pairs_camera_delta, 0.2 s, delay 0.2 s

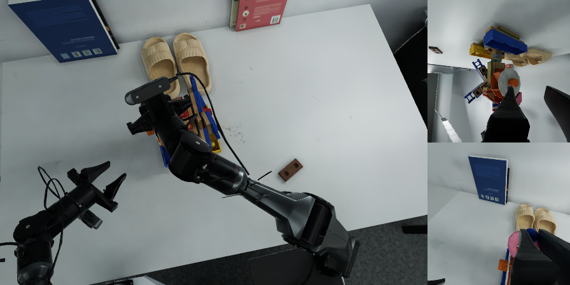R -142 -101 663, -43 -58 69, 87 -46 16, 19. L -253 77 748, 51 -52 68, -81 -57 16, 47. Camera 930, 0 -29 -96

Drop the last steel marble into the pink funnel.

R: position x=-3 y=+8 z=+21 rotation rx=+0.0 ry=+0.7 rz=-0.4 grip=-13 | L: position x=+0 y=+0 z=+0 grip=+1
